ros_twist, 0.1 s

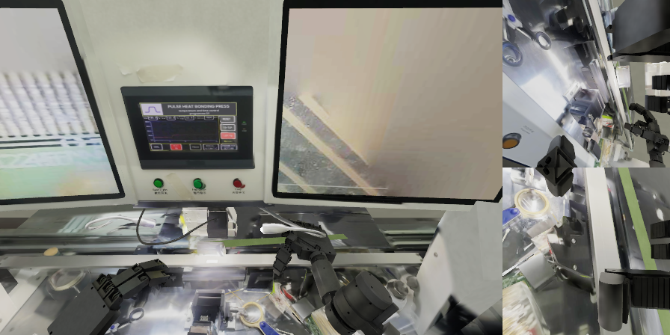R 557 -118 136, 9 43 -90, -85 50 16, 124, tips -61 -28 152, -103 -169 146, -79 -190 142, -6 -90 64. L 359 244 178, 22 -53 -82, 91 -20 37, 121, tips -61 50 146, -89 183 129, -71 215 121, -11 105 32. Base. Camera 50 1 743, 87 -1 -50, -1 -100 0

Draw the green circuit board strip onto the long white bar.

right_twist: {linear: {x: 0.025, y: -0.012, z: 0.004}, angular: {x: 0.02, y: 0.00, z: 0.16}}
right_gripper: {position: 0.124}
right_thumb: {thumb_x: 0.000, thumb_y: 0.000, thumb_z: 0.000}
right_index: {index_x: 0.000, index_y: 0.000, index_z: 0.000}
right_middle: {middle_x: 0.000, middle_y: 0.000, middle_z: 0.000}
right_ring: {ring_x: 0.000, ring_y: 0.000, ring_z: 0.000}
left_twist: {linear: {x: 0.000, y: 0.000, z: 0.000}, angular: {x: 0.00, y: 0.00, z: 0.00}}
left_gripper: {position: 0.124}
left_thumb: {thumb_x: 0.000, thumb_y: 0.000, thumb_z: 0.000}
left_index: {index_x: 0.000, index_y: 0.000, index_z: 0.000}
left_middle: {middle_x: 0.000, middle_y: 0.000, middle_z: 0.000}
left_ring: {ring_x: 0.000, ring_y: 0.000, ring_z: 0.000}
cmd_vel: {linear: {x: 0.000, y: 0.000}, angular: {z: 0.00}}
